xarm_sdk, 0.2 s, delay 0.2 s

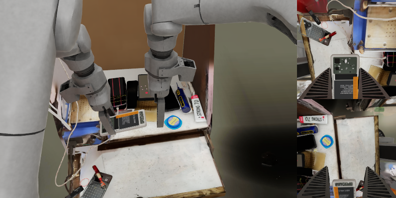R 495 1 251, 0 3 -100, -100 0 0, 94. L 497 160 207, 1 -18 -98, 100 4 0, 69. Camera -64 49 906, 69 -2 -73, -5 -100 -2
right.set_servo_cartesian([494.9, 1.1, 251.2, -180.0, 1.7, -89.7])
right.set_gripper_position(666)
left.set_servo_cartesian([497.2, 160.0, 207.5, -179.9, 10.6, 92.5])
left.set_gripper_position(491)

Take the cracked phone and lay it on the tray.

right.set_servo_cartesian([494.7, 0.8, 251.0, -179.9, 1.7, -89.7])
right.set_gripper_position(676)
left.set_servo_cartesian([494.4, 158.6, 207.3, -180.1, 10.8, 90.0])
left.set_gripper_position(448)
